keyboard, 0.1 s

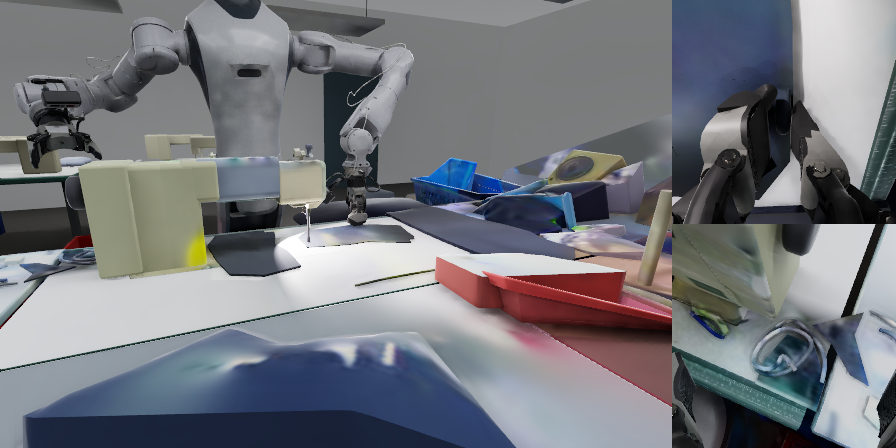R -615 78 819, 57 59 -57, -71 2 -70, 121. L 61 291 1064, 0 100 0, -26 0 96, 8. Camera 308, 0 27 96, 100 0 0

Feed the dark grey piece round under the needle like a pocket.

L> d1 s3 x8
